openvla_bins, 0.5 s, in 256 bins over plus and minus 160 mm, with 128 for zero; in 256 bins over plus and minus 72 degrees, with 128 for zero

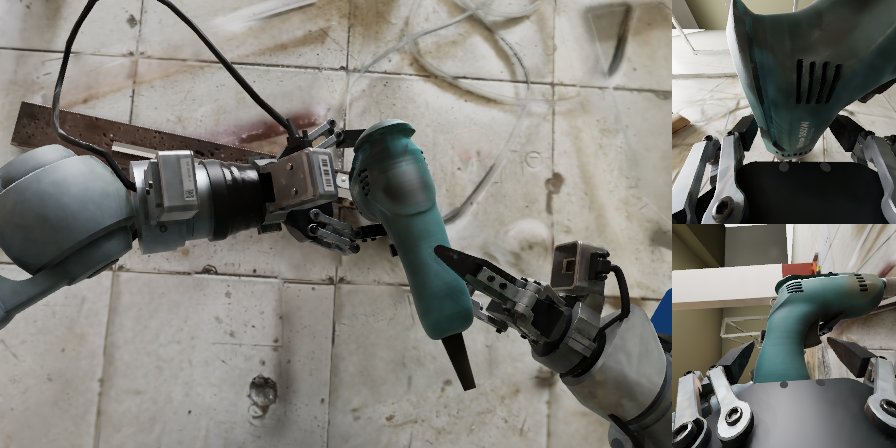R 71 22 427, -85 -52 2, -4 10 99, 101. L 59 -43 508, 90 -13 42, 18 98 -10, 81. Camera 716, 3 -10 -99

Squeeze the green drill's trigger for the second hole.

127 128 128 128 128 128 255 128 128 129 128 128 128 100
